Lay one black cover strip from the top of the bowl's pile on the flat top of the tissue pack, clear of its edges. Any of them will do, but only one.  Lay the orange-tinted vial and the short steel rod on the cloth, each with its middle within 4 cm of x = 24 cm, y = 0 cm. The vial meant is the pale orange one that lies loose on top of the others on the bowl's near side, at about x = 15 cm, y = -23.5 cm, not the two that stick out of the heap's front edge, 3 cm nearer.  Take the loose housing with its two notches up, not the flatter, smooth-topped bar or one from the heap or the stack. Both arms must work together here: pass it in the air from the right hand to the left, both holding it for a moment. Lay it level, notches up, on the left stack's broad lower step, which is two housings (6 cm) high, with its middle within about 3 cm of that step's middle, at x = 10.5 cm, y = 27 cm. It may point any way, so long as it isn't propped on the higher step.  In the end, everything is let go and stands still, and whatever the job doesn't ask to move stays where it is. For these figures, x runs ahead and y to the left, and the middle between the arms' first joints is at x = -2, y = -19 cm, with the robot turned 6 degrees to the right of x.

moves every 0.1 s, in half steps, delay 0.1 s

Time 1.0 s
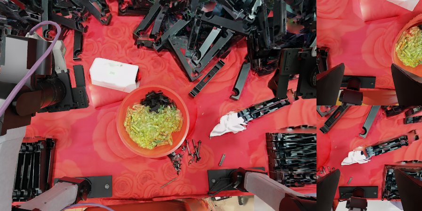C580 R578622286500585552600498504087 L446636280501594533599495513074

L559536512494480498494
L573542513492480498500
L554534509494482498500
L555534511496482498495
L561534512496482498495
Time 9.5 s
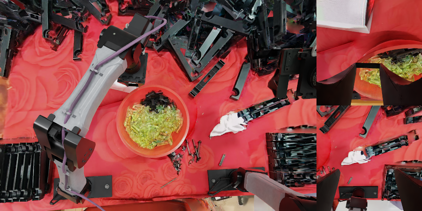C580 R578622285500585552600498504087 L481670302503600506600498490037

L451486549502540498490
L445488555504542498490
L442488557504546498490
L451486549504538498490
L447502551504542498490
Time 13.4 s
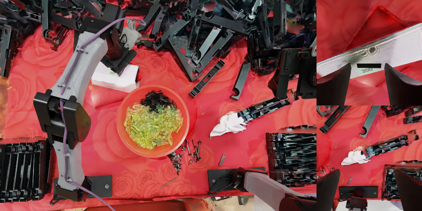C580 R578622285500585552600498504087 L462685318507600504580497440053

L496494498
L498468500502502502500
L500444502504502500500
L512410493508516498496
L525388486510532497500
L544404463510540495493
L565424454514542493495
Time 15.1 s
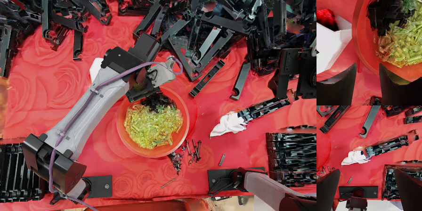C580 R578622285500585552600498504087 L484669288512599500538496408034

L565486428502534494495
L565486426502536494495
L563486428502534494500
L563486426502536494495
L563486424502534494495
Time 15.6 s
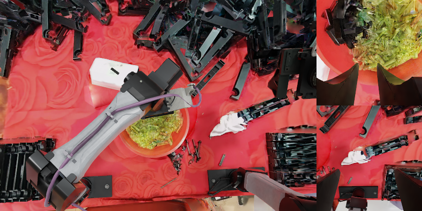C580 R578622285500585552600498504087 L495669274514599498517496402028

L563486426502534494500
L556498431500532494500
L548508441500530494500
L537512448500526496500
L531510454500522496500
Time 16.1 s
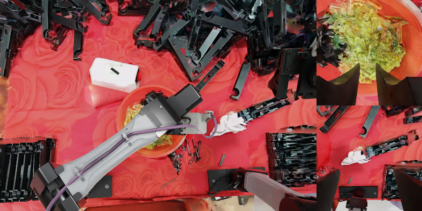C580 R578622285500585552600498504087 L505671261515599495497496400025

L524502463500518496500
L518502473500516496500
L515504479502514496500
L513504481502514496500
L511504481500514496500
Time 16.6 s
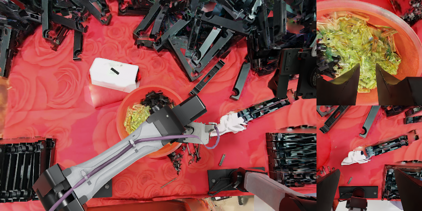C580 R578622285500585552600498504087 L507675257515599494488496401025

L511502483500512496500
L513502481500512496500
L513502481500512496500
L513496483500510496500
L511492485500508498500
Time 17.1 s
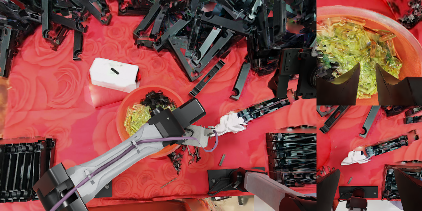C580 R578622285500585552600498504087 L508679257516599494484496401025

L511488485500508498500
L511488487500506498500
L511488487500506498500
L511488487500506498500
L511488487500506498500
L511488487500506498500
L511488487500506498500
L511488487500506498500
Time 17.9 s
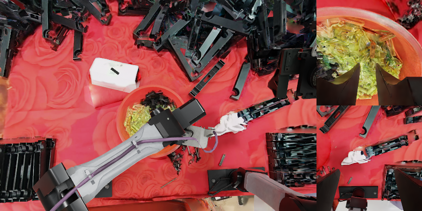C580 R578622285500585552600498504087 L508679256516599493483496402025

L511488489
L508488495
L506488500
L506490500
L506488502
L506490500
L506490500
L506490500
L506490500
L506490500
L506490502
L506490502
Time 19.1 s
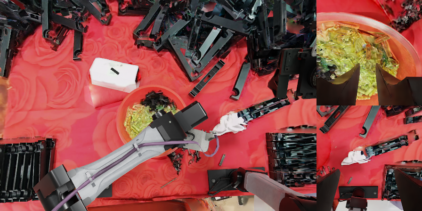C580 R578622285500585552600498504087 L508678254515599493480496402025

L504492502
L504494502
L504496502
L504496502
L502496502
L502496502
L504496502
L502496502
L502496502
L502496502
L502496502
L504510500
L504522500502498498500
L502530498
L493534492
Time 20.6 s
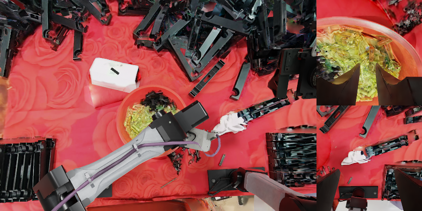C580 R578622285500585552600498504087 L510678255519598494480498402025

L487536491496496506500
L488534493498496504500
L488536493498496506500
L487538491496496506500
L488538493496496506500
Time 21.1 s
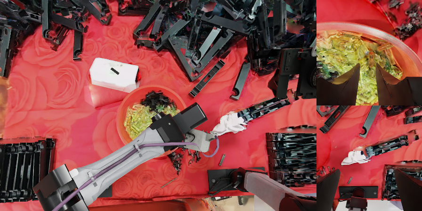C580 R578622285500585552600498504087 L510681255519598495480499402025

L486536493496496506500
L486530493496496508500
L486528493496496508500
L488526493496496508500
L488526493496496508500
L488526493496496508500
L488526493496496508500
L488526493496496508500
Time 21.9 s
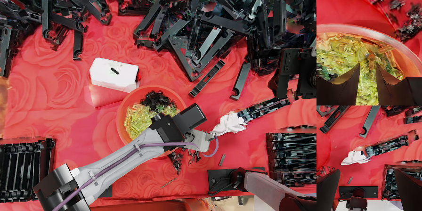C580 R578622285500585552600498504087 L511683255520598495480499402025

L488526493496498506500
L490524495498498506500
L494518498
L496512500
L496512500
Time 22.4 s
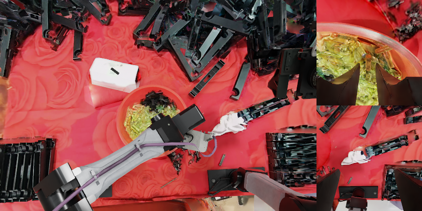C580 R578622285500585552600498504087 L509684254518598494481498402025

L496512500
L496512500
L498512500
L498512500
L498510500
L498508500
L498508502
L498508502
L498508502
L498508502
L498508502
L498506502
L498504502
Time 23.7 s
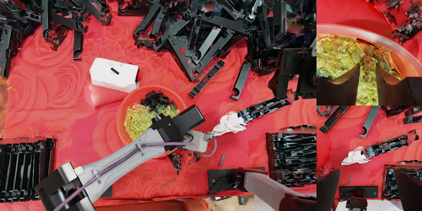C580 R578622285500585552600498504087 L509685254518598494481497402025

L498504502
L498504502
L498504502
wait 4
L500500500500500500475
L500500500500500500475
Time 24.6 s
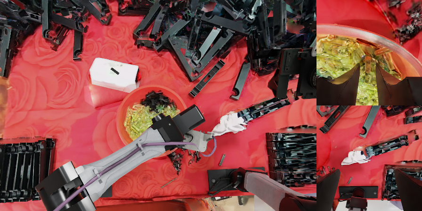C580 R578622285500585552600498504087 L509686254517598494481497402017

L500500500500500500491
L500500500500500500493
L500500500500500500493
L500500500500500500493
L502472500500500498493
L502444502502498496493
L489404509502482494493
L485366519505466490493
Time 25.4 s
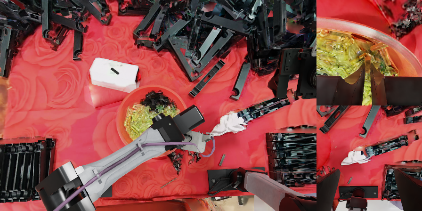C580 R578622285500585552600498504087 L507684253513599492482494402008

L464378526509460487493
L446406537511458485493
L426438535507460490493
L437466520502470496493
L433480516502472500493
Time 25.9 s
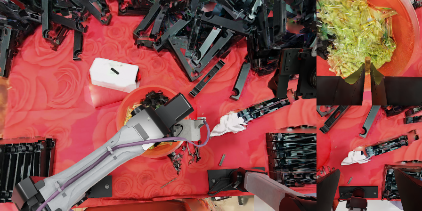C580 R578622285500585552600498504087 L498669257517598497504497400008

L425482515502472498493
L410480522502468498493
L433476518504474496493
L435478516504476496493
L425482513502474498493
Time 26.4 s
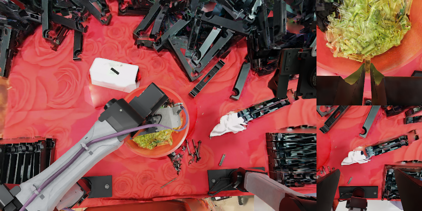C580 R578622285500585552600498504087 L485669261516599500521496402008

L411482518502468498493
L433482514504476498493
L433482512504476498493
L425484511502474498493
L411484517502470498493
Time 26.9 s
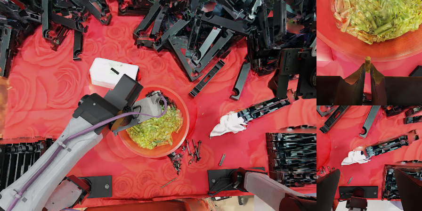C580 R578622285500585552600498504087 L471669265515599502539496408008

L433482510504480498493
L435490510504482498493
L427498510504478498493
L413504515502472500493
L441498512504482498493
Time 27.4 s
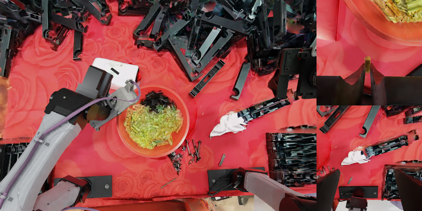C580 R578622285500585552600498504087 L456670268514599503557495418008

L459518511506482498493
L467544508506480498493
L464560504502472500493
L472540500500476500493
L480538499500480500493
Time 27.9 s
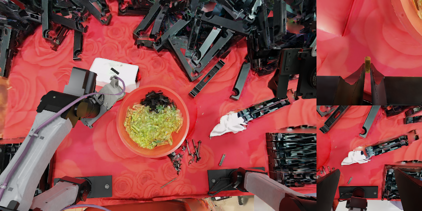C580 R578622285500585552600498504087 L448679270513599507567496426008

L484540501500482500493
L484544497498484500493
L486536497498484502493
L488528499500486502493
L490516501500488500493
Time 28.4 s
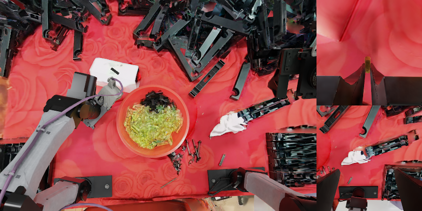C580 R578622285500585552600498504087 L447688271512599508573497432008

L490512499500492500493
L492512502500494500493
L492514500
L492516500
L492514500
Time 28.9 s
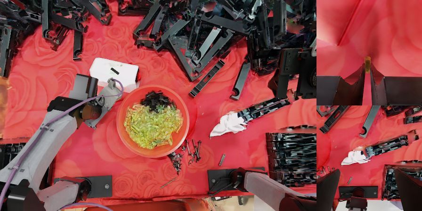C580 R578622285500585552600498504087 L447692270512599508575497434008

L492512502
L492506502
L492500502
L492498502
L492498502
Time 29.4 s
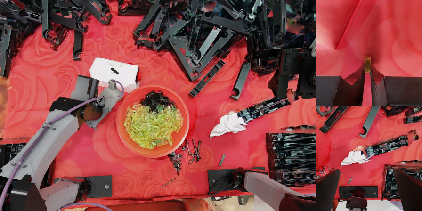C580 R578622285500585552600498504087 L446694270512599508575496434008

L492498502
L492496503
L492496503
L494496504
L494496504
L492496503
L492496503
L494496504
L494496504
L492496503502496500519
L492496503502496500519
L492496503502496500515
L494496504
L494496504
L494496504
L496468506504496500500
L498440508506496498500
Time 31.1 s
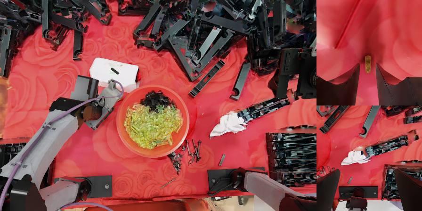C580 R578622285500585552600498504087 L446694270511599507575496434025

L504396506508502498500
L513358517514506499500
L536354504516510499500
L557370486516512499500
L568414466512510499500
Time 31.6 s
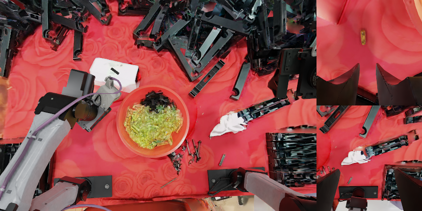C580 R578622285500585552600498504087 L448676266510599504573495432025

L569448460510506499500
L567468454508502498500
L548474465506498498500
L545480461504496498500
L549484451502498500500
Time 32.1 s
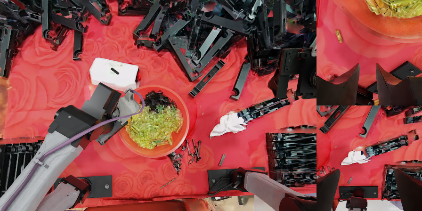C580 R578622285500585552600498504087 L461669257510599505567497426025

L560486442502500500500
L543488455
L541488452502496500500
L545488449502498500500
L556488439500500500500
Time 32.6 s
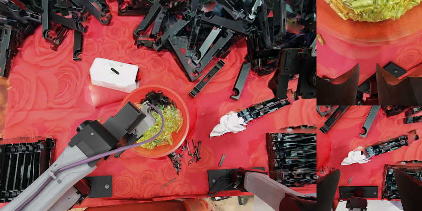C580 R578622285500585552600498504087 L472668247509600505564498423025

L541488456
L545488457500496500500
L553488455502498500500
L565484448502502498500
L552482465
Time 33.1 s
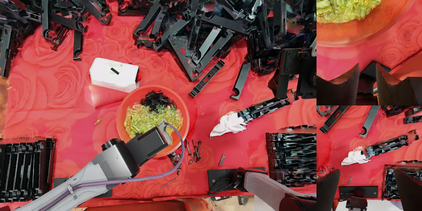C580 R578622285500585552600498504087 L482669236507600502560498420025

L554480463502496496500
L561482458502498496500
L569482448502502496500
L552482463
L554482463502498496500
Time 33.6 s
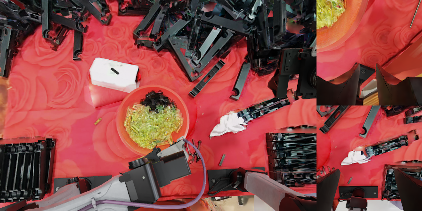C580 R578622285500585552600498504087 L493669226506600501557498418025

L561480458502500498500
L569482446500502498500
L553484459
L552494463500500496500
L559502460
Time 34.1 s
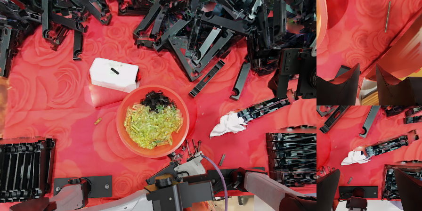C580 R578622285500585552600498504087 L504669217505600501554498416025

L565510454500504496500
L552526471
L537534490500498494500
L520536499
L504540500
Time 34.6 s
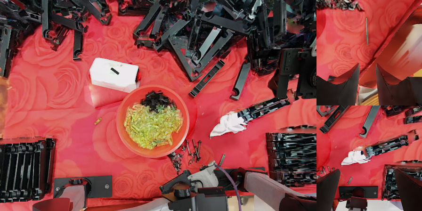C580 R578622285500585552600498504087 L513676211508600500553496415025

L498530500
L498524502
L500520504
L498520504
L496520502
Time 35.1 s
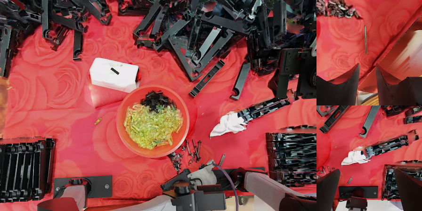C580 R578622285500585552600498504087 L514682211507600500553497415025

L498518504
L498516506
L498518506
L498512506
L498506506
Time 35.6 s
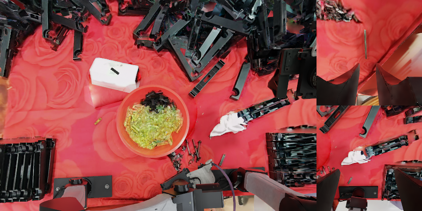C580 R578622285500585552600498504087 L514685211507600500553497415025

L500502506
L500502506
L500500506
L500500506
L500500506
L500500506
L500500506
L500500506
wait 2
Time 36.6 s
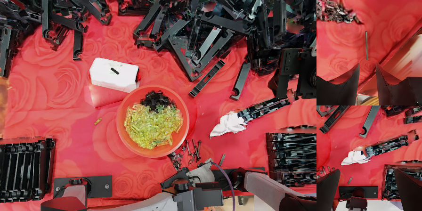C580 R578622285500585552600498504087 L513686211506600500553497416025

hold
hold
L500516502
L502528502
L498534504
